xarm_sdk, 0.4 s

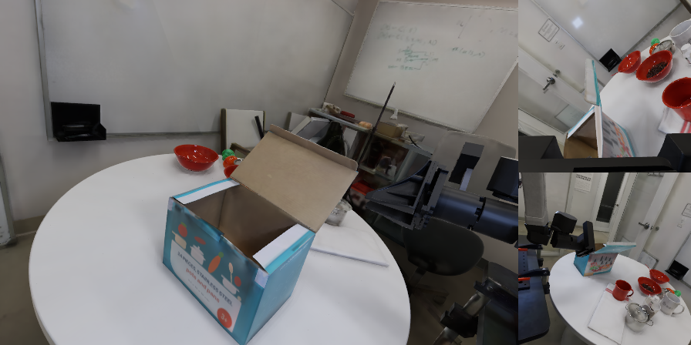R 412 -49 235, 99 8 -14, -4 -71 -70, 35. Camera 321 420 419, 56 -72 -40, -70 -68 24
arm.set_servo_cartesian([412.2, -48.9, 235.0, -101.1, -44.6, -77.5])
arm.set_gripper_position(399)

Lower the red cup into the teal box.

arm.set_servo_cartesian([433.3, -116.8, 184.4, -137.3, -49.0, -46.6])
arm.set_gripper_position(419)
